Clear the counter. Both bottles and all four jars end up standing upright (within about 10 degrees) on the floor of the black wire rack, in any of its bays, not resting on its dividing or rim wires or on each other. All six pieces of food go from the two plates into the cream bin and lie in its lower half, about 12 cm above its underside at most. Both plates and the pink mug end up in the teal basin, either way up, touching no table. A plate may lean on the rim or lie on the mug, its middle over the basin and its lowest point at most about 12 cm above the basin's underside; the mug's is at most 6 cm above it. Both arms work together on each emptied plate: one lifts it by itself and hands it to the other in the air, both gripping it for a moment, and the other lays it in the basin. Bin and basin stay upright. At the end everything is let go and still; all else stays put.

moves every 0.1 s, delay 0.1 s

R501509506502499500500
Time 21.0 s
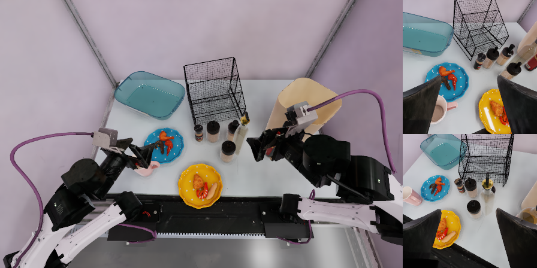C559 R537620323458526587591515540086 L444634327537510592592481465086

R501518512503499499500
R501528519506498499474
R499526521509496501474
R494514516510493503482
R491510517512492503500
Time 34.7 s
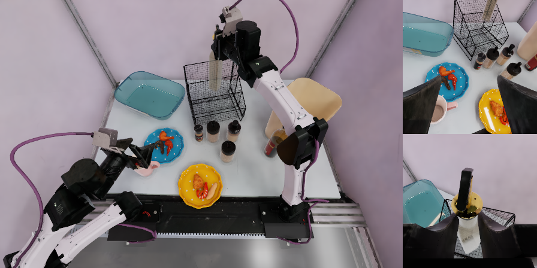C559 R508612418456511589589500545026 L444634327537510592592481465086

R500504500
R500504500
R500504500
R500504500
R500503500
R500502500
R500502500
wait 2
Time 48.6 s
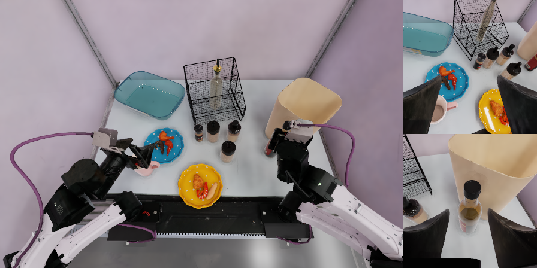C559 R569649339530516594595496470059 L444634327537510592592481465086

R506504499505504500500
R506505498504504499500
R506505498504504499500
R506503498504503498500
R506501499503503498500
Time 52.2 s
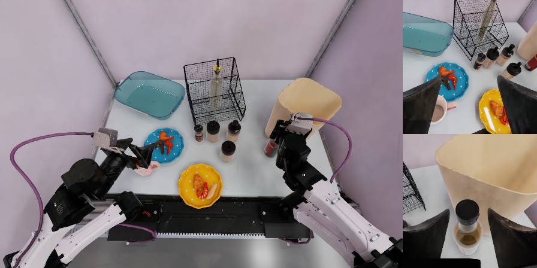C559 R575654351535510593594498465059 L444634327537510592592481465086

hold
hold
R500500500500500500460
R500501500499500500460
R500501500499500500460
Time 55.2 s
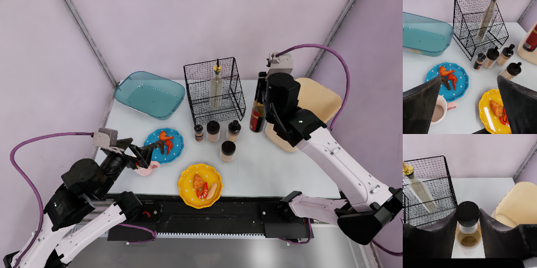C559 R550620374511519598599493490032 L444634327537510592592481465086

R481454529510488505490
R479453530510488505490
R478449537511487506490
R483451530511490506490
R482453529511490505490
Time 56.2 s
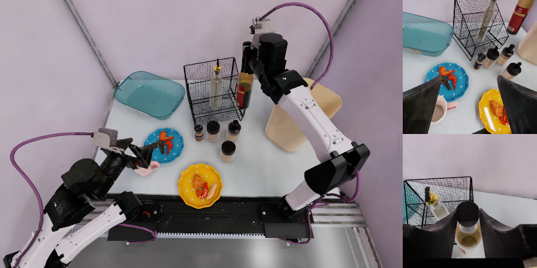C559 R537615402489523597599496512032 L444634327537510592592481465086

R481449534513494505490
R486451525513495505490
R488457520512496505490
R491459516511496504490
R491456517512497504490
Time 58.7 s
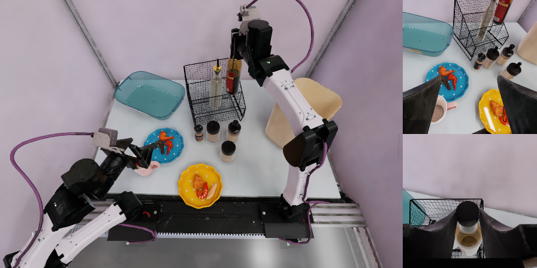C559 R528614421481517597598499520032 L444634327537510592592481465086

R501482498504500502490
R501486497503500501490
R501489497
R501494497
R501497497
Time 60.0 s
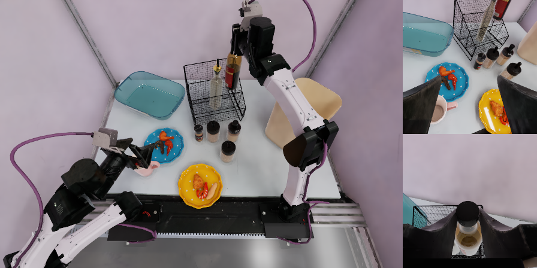C559 R528609421481511597598499520032 L444634327537510592592481465086

hold
hold
hold
R500503501
R499504501
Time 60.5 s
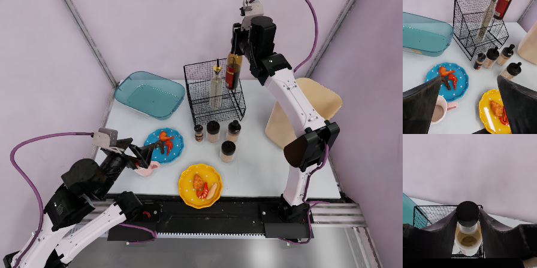C559 R528608420481511597598499520032 L444634327537510592592481465086

R499504501
R499504501
R499504504
R498505507500500500490
R498505508
R497506511501500500490
R496507513
R496508515
R496510515
R496514515
R495518514
R494522514
R494525514
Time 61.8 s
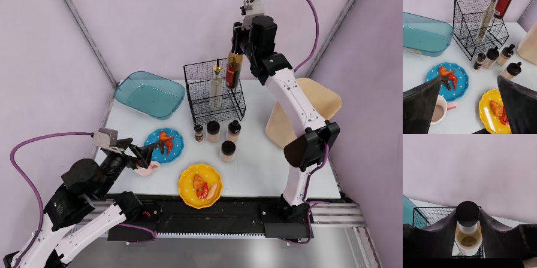C559 R529608421481510598598499519032 L444634327537510592592481465086

R495526512
R495523511
R496521510
R496519508
R497516507
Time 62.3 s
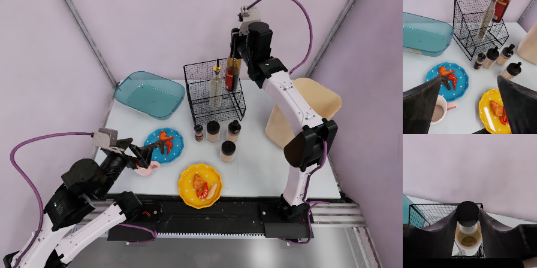C559 R528614422481512597598499519032 L444634327537510592592481465086

R497510506
R498512504
R498509503
R499509503503500501490
R499508502503500501490
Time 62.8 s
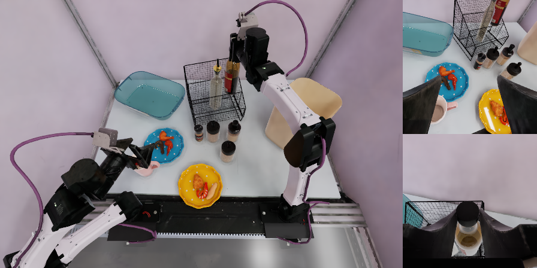C559 R528620423481513597598498519032 L444634327537510592592481465086

R499505501504500502490
R500498500504500502490
R500496499505500502490
R500496499505500502490
R500499499504500502490
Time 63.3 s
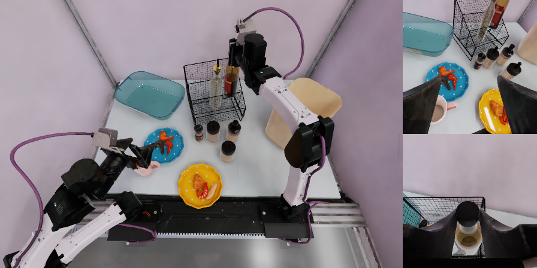C559 R527624424481514597598498519032 L444634327537510592592481465086

R499502500504500502490
R499504501503500502490
R499502501503500501490
R499501500503500501490
R500501500504500502490
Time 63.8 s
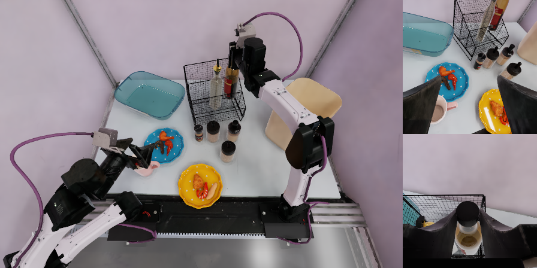C559 R528627423481513597598498519032 L444634327537510592592481465086

R499504500503500502490
R499506500503500501490
R499504500503500502490
R499502500503500502490
R500501500503500502490
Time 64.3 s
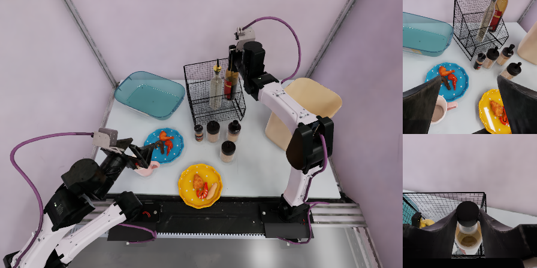C559 R528630423481513597598498519032 L444634327537510592592481465086

R500501500504500502490
R500503499504500502490
R500504499503500502490
R499504500503500501490
R499500500503500502490
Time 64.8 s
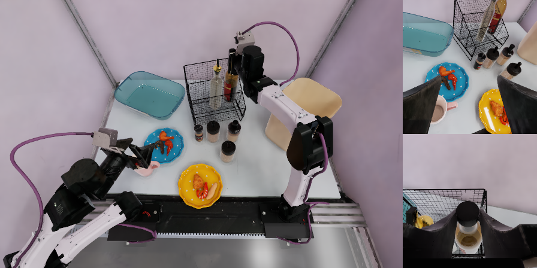C559 R528633423481513597598498519032 L444634327537510592592481465086

R499501500503500502490
R499503500503500502490
R500505500503500501490
R499506499503500501490
R500505500503500502490
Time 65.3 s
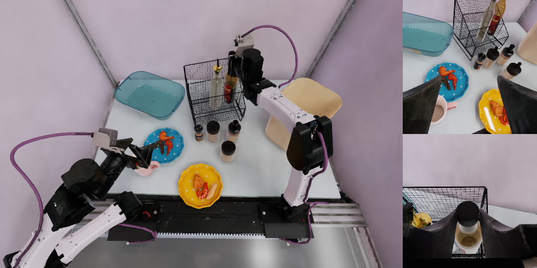C559 R528636423481513597598498519032 L444634327537510592592481465086

R500502500503500502490
R499501500503500502490
R499502500503500502490
R500505500503500501490
R500507499
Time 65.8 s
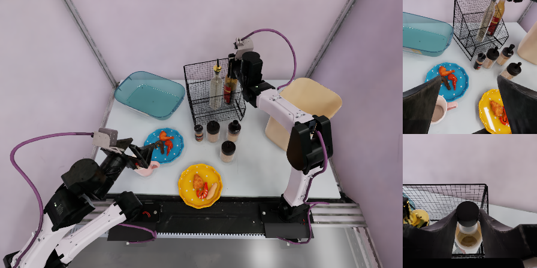C559 R528639423481512597598498519032 L444634327537510592592481465086

R500507500
R499503500503500502490
R499503500503500502490
R499505500
R499507500
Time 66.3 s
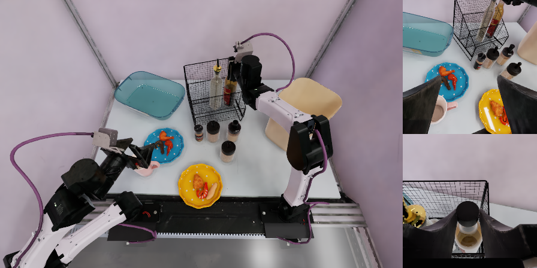C559 R528642422481512597598498519032 L444634327537510592592481465086

R499508500
R499507501
R499505501
R499505501
R499505501
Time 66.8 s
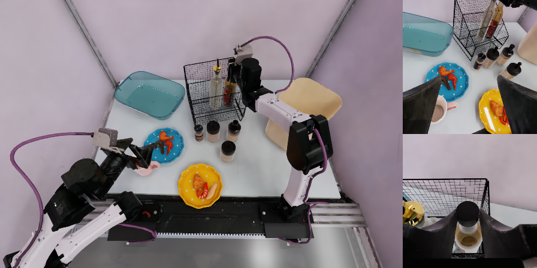C559 R528643422481511598598499519032 L444634327537510592592481465086

R499505500
R499505501
R499504501
R499504500
R499504500
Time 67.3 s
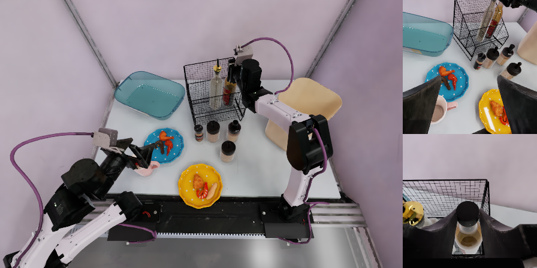C559 R528643422481509598598499519032 L444634327537510592592481465086

R499504500
R500504500
R500504500
R500504500
R500504500
R500504500
R500504500
R500504500
R500504500
R500504500
R500504500
R500503500
R500503500
R500503500
R500503500
R500503500
R500503500
R500503500499500499514
R500503500499500499514
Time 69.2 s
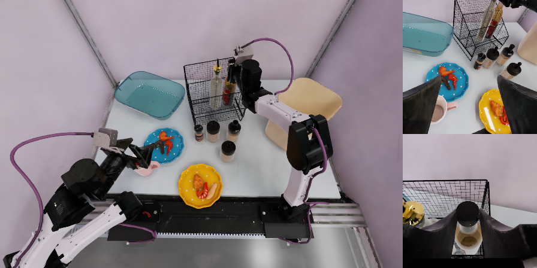C559 R528643422481508598598500519032 L444634327537510592592481465086

R500503500499500499514
R500504500
R500505500
R500506500
R500505500
R502499490
R504493481
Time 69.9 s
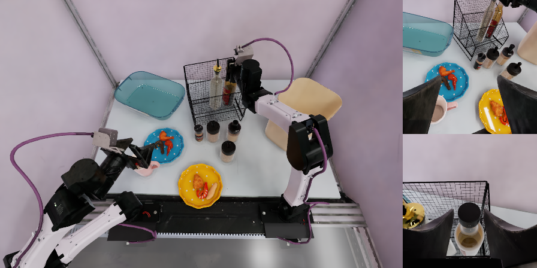C559 R528643422481507598598500519045 L444634327537510592592481465086

R506490468497499499500
R508486459
R507495455497497499500
R504508454495495498500
R500521460493494497500
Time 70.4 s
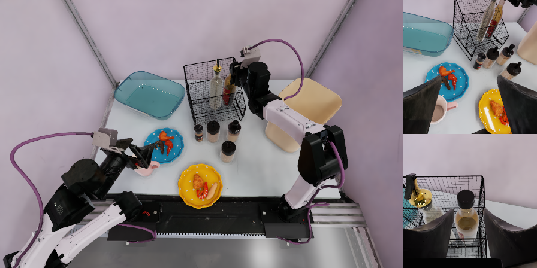C559 R532638411480508598598500520045 L444634327537510592592481465086

R497530461491493496500
R496533461490493496500
R496533458490492496500
R497530456491492497500
R498529455491491497500
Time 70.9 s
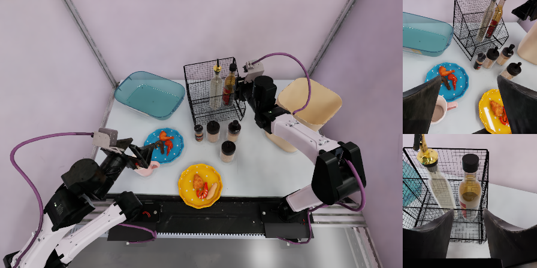C559 R533646396475517595597499525045 L444634327537510592592481465086

R498530455491491497500
R497532456491491497500
R497534456491491496500
R496534458490492496500
R496527470492494496500
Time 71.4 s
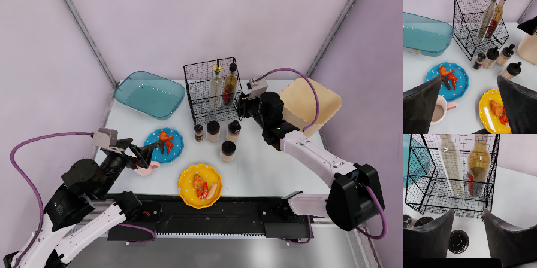C559 R535653380468525591594499533045 L444634327537510592592481465086

R497524474493494497500
R498524477493495497500
R499526476493495496500
R498523478494495497500
R497519481495495497500
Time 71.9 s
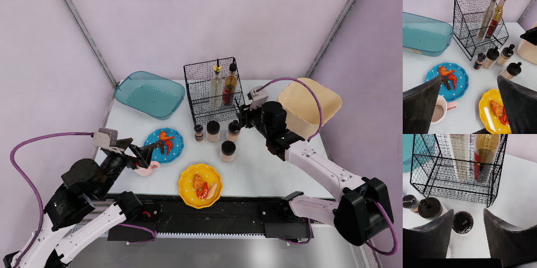C559 R535658372464530588593500538045 L444634327537510592592481465086

R497519484495496497500
R497518485495496497500
R497518486495496497500
R498519486495496497500
R498518486495496497500
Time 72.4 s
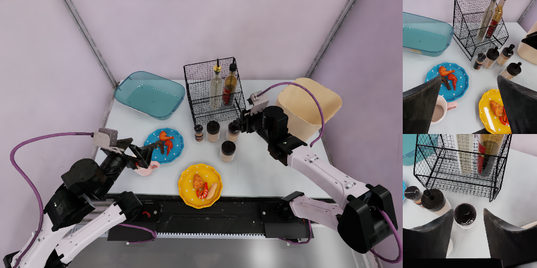C559 R535660368462532587592500540045 L444634327537510592592481465086

R497517488495497497500
R497515491496497497500
R497514493496498497500
R498514494496498497500
R498513494497498497500
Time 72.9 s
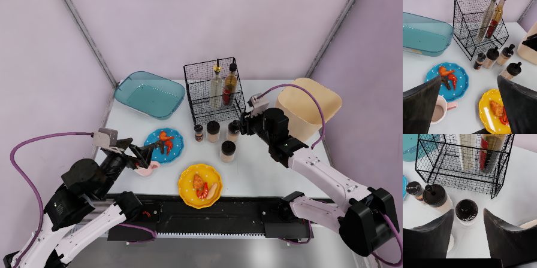C559 R535661366461533586591500541045 L444634327537510592592481465086

R498512495497498497500
R498511496497498498500
R499507497
R499505499
R500503500
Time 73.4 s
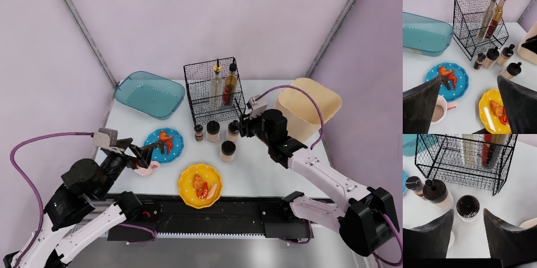C559 R535664364460536585591500542045 L444634327537510592592481465086

R500502500
hold
hold
hold
R497511507
R493520513
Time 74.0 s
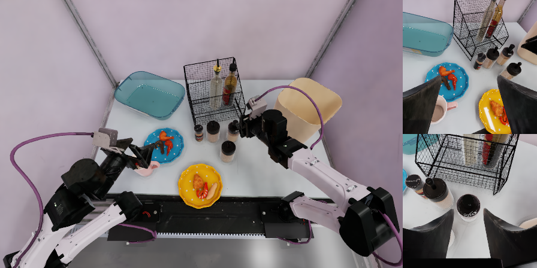C559 R534664364460536584590500543045 L444634327537510592592481465086

R491527518
R490523519
R490509518506501502500
R490500518508501503500
R491496517508501504500
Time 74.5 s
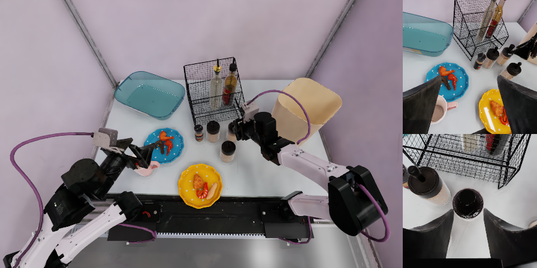C559 R532678368461543581590500544045 L444634327537510592592481465086

R493497516507501503500
R496496512506501503500
R497496511505501502500
R497496510505501502500
R497498511505501502500
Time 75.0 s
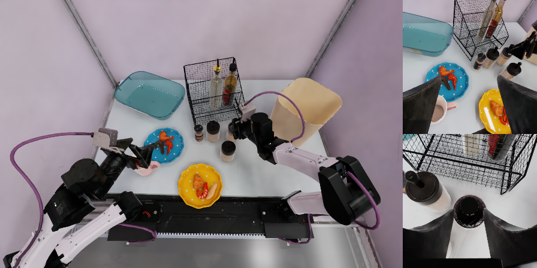C559 R530680371460540582590500544045 L444634327537510592592481465086

R497500510504502502500
R498499509504502502500
R499496507504502502500
R500496505503501501500
R500497504
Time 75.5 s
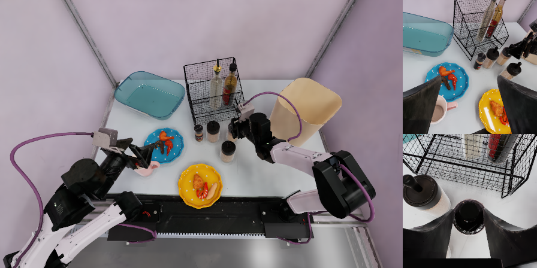C559 R529682373459538583590500544045 L444634327537510592592481465086

R500497504
R500497504
R500497504
R501497503
R501497502
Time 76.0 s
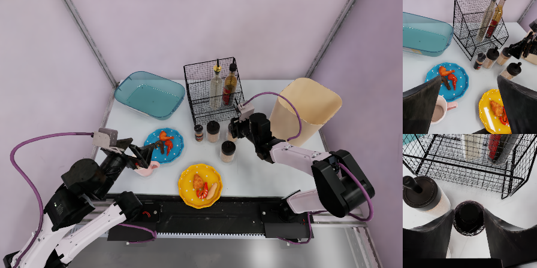C559 R529681373459537583590500544045 L444634327537510592592481465086

R501497502501501500460
R501498501501501500460
R501498501500501500468
R501499501500501500477
R501499501500501500477
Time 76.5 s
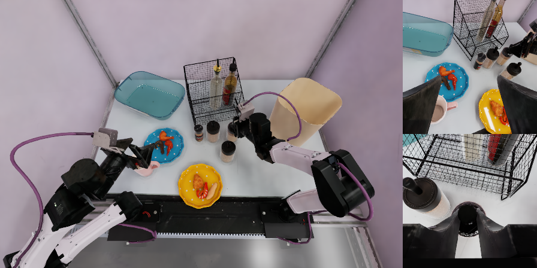C559 R529681373460537584590500544024 L444634327537510592592481465086

R501499501500501500477
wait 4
R501487500
R500475500
R501461501
R501449501
R503431505504499503490
R506418508507499504490
R504410510508499505490
